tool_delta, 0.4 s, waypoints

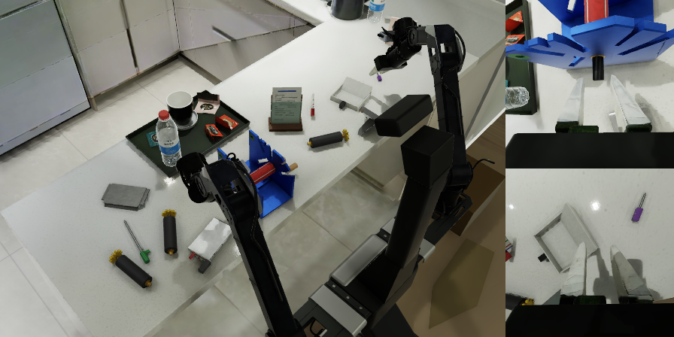R 442 1054 1378, -31 85 42, 92 16 36, 30. L -67 1046 837, 34 72 60, 61 31 -73, 33. Camera 1148, 0 75 66, 100 0 0

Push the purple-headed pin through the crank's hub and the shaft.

R527554514481501513499 L500500500500500500501
